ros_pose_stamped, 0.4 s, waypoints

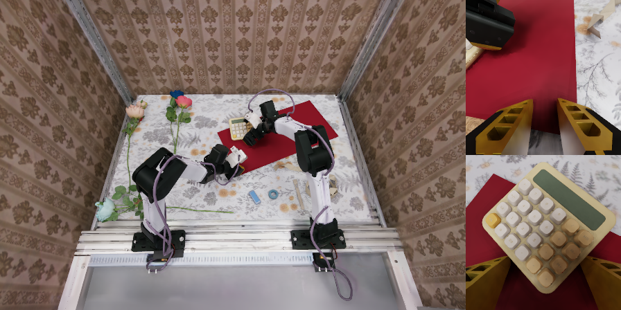R 497 -75 23, 36 45 -82, 79 -61 1, 92. L 321 -10 17, 42 -64 -64, -84 -53 -1, 29. Camera -175 7 948, 51 1 -86, 0 -100 -2
right_pose: {position: {x: 0.4967, y: -0.0751, z: 0.0231}, orientation: {x: -0.854, y: -0.422, z: -0.274, w: 0.131}}
right_gripper: {position: 0.0923}
left_pose: {position: {x: 0.3215, y: -0.0100, z: 0.0166}, orientation: {x: 0.792, y: -0.440, z: 0.373, w: 0.198}}
left_gripper: {position: 0.0292}

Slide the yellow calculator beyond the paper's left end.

right_pose: {position: {x: 0.5280, y: 0.0075, z: 0.0155}, orientation: {x: -0.834, y: -0.416, z: -0.323, w: 0.166}}
right_gripper: {position: 0.0929}
left_pose: {position: {x: 0.3184, y: -0.0054, z: 0.0087}, orientation: {x: 0.799, y: -0.442, z: 0.361, w: 0.191}}
left_gripper: {position: 0.0286}
